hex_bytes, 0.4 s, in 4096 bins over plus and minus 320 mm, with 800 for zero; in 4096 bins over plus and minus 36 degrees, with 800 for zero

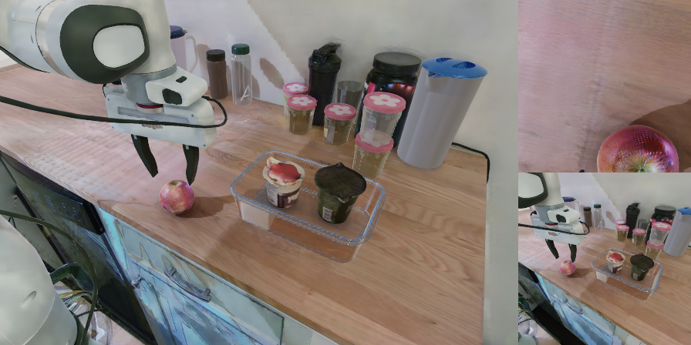R -174 367 477, 0 100 0, 94 0 -33, 79. Camera 463, 0 61 79, 100 0 0

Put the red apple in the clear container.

8047FC901800800800008
